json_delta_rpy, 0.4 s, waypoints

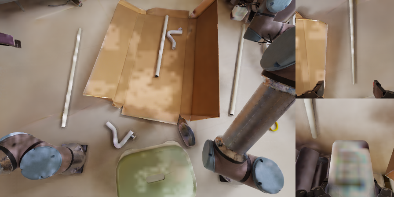R 892 -524 224, 81 -11 -57, 13 99 0, 75. L 371 488 431, 50 2 -86, -1 100 1, 88. Camera 76 1 756, 35 4 -94, 5 -100 -2

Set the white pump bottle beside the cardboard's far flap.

{"right": {"position": {"x": -14.5, "y": 5.0, "z": -130.6}, "rotation": {"roll": 0.1, "pitch": 0.2, "yaw": 0.0}, "grip": 0.42}}
